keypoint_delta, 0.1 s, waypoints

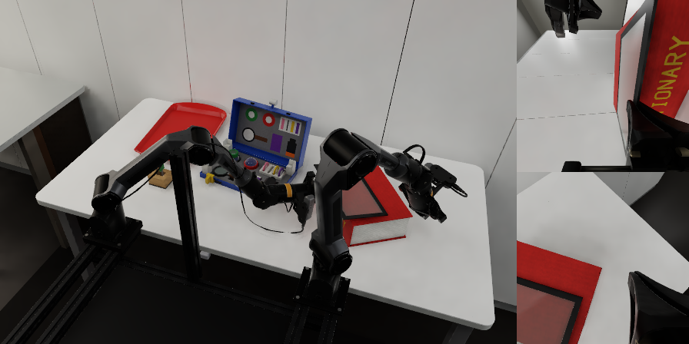R 458 837 846, 43 87 26, 51 0 -86, 0. L 222 884 990, 97 8 23, -8 100 -2, 3. Camera 991, 0 63 77, 100 -1 0

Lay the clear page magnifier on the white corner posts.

R500500501500501500500501500 L480454513500498501500507501
